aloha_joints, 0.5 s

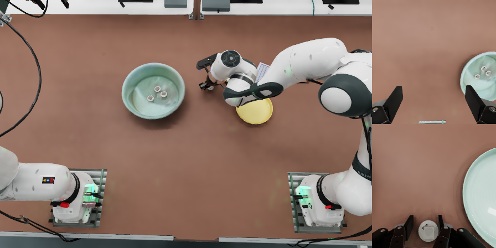R joints 25 41 15 -107 -34 160 38, 517 -66 13, 22 14 -96, 48 -88 -2, 47. L joints 2 8 0 -88 -3 97 0, 612 523 417, 3 -5 -100, 1 -100 5, 89. Camera -55 37 1038, 33 1 -94, 1 -100 -1
[0.030, 0.138, 0.004, -1.541, -0.050, 1.697, 0.006, 1.00, 0.442, 0.717, 0.268, -1.870, -0.593, 2.794, 0.661, 0.53]

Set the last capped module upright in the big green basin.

[0.030, 0.138, 0.004, -1.541, -0.050, 1.697, 0.006, 1.00, 0.446, 0.679, 0.254, -1.925, -0.615, 2.815, 0.684, 0.52]
